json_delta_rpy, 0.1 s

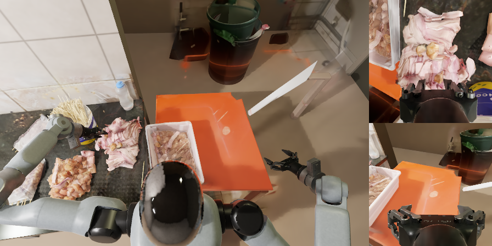R 298 -459 237, 74 33 -59, 38 -92 -3, 102. L 472 409 141, 33 -32 -89, -22 89 -40, 41. Camera -91 -23 1201, 51 -1 -86, -3 -100 0

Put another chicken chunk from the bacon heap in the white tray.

{"left": {"position": {"x": -1.5, "y": 2.3, "z": -3.7}, "rotation": {"roll": -0.1, "pitch": 0.0, "yaw": 0.4}}}
